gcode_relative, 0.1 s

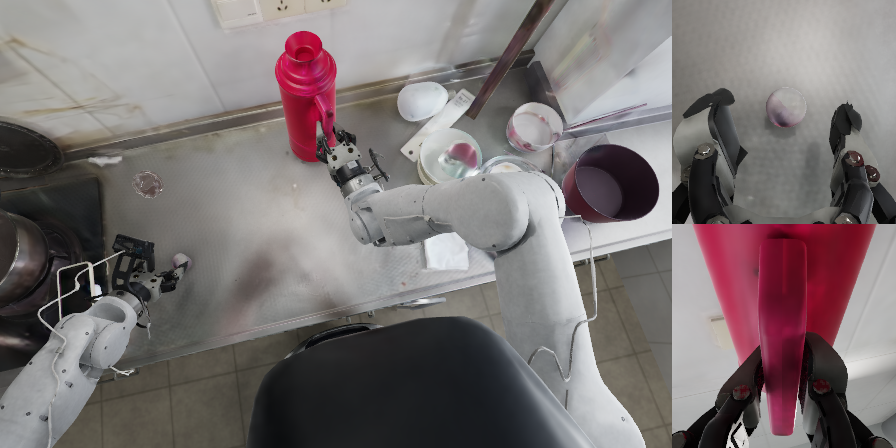R 618 -76 221, 97 23 10, -24 97 0, 18. L 431 348 84, 63 -32 -71, -46 -89 -1, 68. Camera 195 2 919, 27 -7 -96, -24 -97 0

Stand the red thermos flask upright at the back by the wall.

T1 G91 G1 X0.2 Y-0.1 Z-2.7 A0.0 B0.0 C0.0 S0.0
T2 G91 G1 X2.2 Y-0.1 Z-4.0 A0.1 B-0.1 C0.0 S68.6
